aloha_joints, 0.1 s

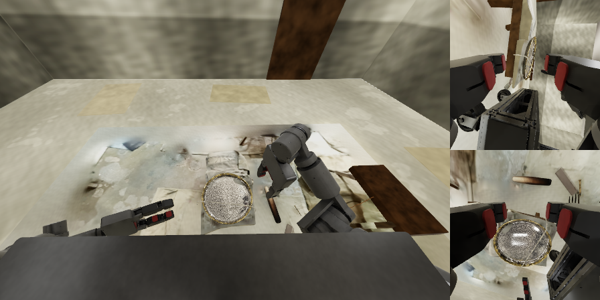R joints 138 -105 55 80 13 -120 -62, 534 -251 432, 14 -3 -99, -96 -23 -13, 106. L joints -97 -66 90 -18 -113 89 56, 433 279 344, 41 -88 -22, 8 -21 97, 106. Torso joints 231. Base. Camera 137 -1 1164, 67 -3 -74, -2 -100 2
[-1.700, -1.158, 1.564, -0.312, -1.968, 1.549, 0.970, 1.00, 2.417, -1.826, 0.960, 1.389, 0.221, -2.101, -1.079, 1.00, 0.231, 0.000, 0.000, 0.000]

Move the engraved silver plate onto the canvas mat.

[-1.711, -1.166, 1.564, -0.311, -1.960, 1.575, 0.982, 1.00, 2.473, -1.809, 0.934, 1.397, 0.321, -2.136, -0.990, 1.00, 0.211, 0.000, 0.000, 0.000]
